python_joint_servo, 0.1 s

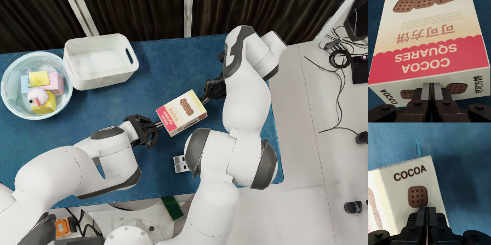R joints -17 44 -5 -87 34 84 -85, 541 -313 102, -39 70 -59, -7 -66 -74, 1. L joints -43 18 4 -132 -144 152 118, 451 -148 102, 42 -69 -59, -88 -46 -9, 1. Camera 120 -224 1418, 25 -1 -97, -3 -100 0
right.servo_j([-0.303, 0.773, -0.089, -1.515, 0.592, 1.474, -1.484])
right.gripper.move(0.001)
left.servo_j([-0.757, 0.321, 0.065, -2.297, -2.507, 2.660, 2.067])
left.gripper.move(0.001)

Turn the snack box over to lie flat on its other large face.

right.servo_j([-0.222, 0.753, -0.137, -1.569, 0.646, 1.475, -0.968])
right.gripper.move(0.000)
left.servo_j([-0.645, 0.287, -0.007, -2.348, -2.444, 2.622, 1.549])
left.gripper.move(0.000)
